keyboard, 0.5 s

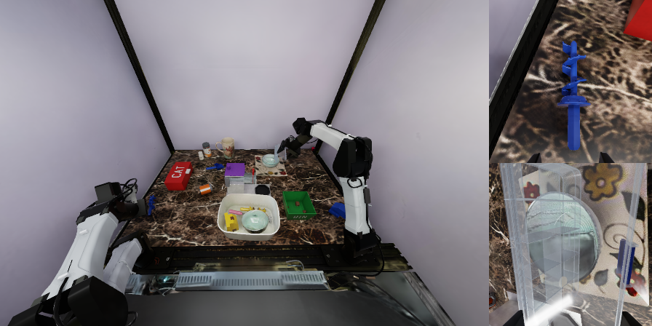R 232 502 662, -47 86 22, 85 50 -17, 66. L -468 562 337, -21 81 55, 94 1 34, 42. Camera 643, 0 65 76, 100 0 0

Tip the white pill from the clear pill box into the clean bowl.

R> a10 f10 w19 i1 j8 x5 L> x1
